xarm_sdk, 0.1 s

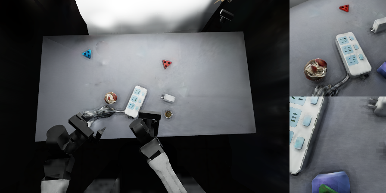R 402 -16 62, 47 -3 -88, -11 -99 -3, 45. L 428 203 168, 62 -53 -58, -64 -77 0, 74. Camera 437 -7 910, 15 0 -99, -1 -100 0
right.set_servo_cartesian([402.0, -15.7, 61.8, -177.9, -28.3, -7.5])
right.set_gripper_position(519)
left.set_servo_cartesian([428.5, 203.4, 167.9, 179.9, -54.8, -40.0])
left.set_gripper_position(849)

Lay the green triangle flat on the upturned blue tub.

right.set_servo_cartesian([402.8, -14.5, 61.3, -179.0, -28.8, -8.1])
right.set_gripper_position(465)
left.set_servo_cartesian([428.4, 203.6, 167.6, 179.9, -54.8, -39.9])
left.set_gripper_position(847)
